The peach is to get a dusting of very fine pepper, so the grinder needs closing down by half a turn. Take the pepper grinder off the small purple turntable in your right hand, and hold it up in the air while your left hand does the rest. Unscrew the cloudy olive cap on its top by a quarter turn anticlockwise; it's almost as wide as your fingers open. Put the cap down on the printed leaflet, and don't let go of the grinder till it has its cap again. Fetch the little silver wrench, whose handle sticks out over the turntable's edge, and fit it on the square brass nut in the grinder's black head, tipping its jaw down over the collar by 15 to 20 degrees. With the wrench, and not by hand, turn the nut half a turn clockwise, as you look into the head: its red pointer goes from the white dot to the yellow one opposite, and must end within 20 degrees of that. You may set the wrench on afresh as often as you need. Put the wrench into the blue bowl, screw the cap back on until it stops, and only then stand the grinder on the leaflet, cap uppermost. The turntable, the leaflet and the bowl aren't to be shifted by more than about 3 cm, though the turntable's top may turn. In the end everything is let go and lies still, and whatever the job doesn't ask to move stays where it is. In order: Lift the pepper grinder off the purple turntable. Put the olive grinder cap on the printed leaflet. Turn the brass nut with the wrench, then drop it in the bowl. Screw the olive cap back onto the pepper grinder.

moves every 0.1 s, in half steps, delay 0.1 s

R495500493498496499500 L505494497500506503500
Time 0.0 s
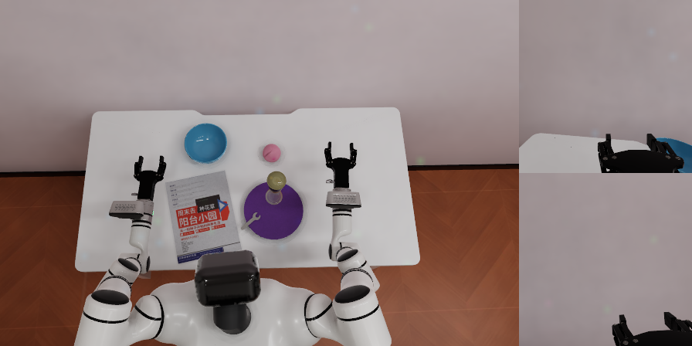C572 R570801374503496600600502497062e565755273 L419811366504507600599488497062e420756267

R489502485495490496500 L509488492498510506500
R483500473491482495500 L513474487497520510500e417452535
R478498464489476494500 L514464486497528513500
R476496457489470491500 L517460483498532519500
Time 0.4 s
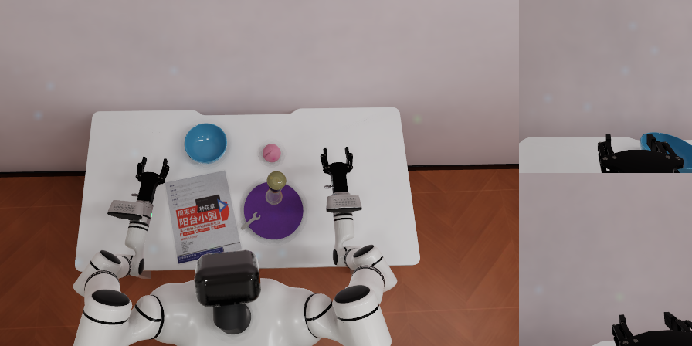C572 R565802370493501600600500507062e575750276 L423809364515510598599494486062e409749272

R474498453486468489500 L522458479496534520500
R473500451485468490500 L522456479495534519500
R471498453486468491500 L519456480495534519500
R470500452486468489500 L521458481496534520500
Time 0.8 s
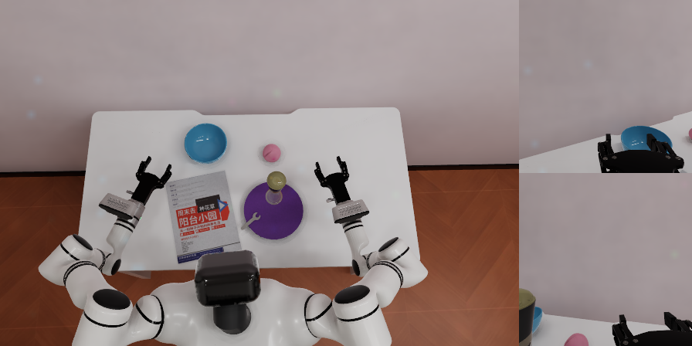C572 R558803359470513595595496531062e588740279 L429802358537517591592506462062e397735279

R469500453486468489500 L522458479496534520500
R469500453485468490500 L525458479495534519500
R467502452485468490500 L524458481495534519500
R467502452486468491500 L524458481496534520500
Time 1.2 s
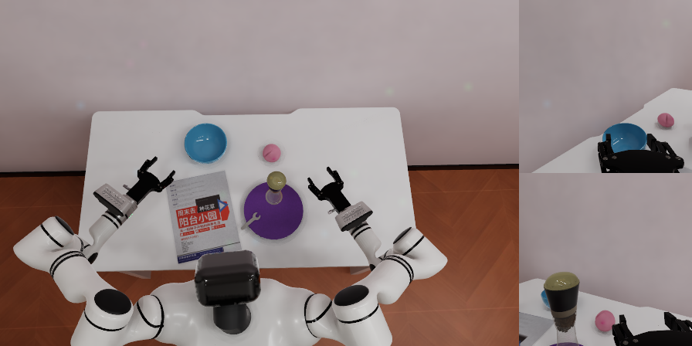C572 R551803348450526583585494553062e593730283 L435794353556527579578515439062e392720286

R465502451486468491500 L524460481496534520500
R465502451485468490500 L525460479496534520500
R465502451485468490500 L525460479496534520500
R463504457486468491500 L525458479496534520500
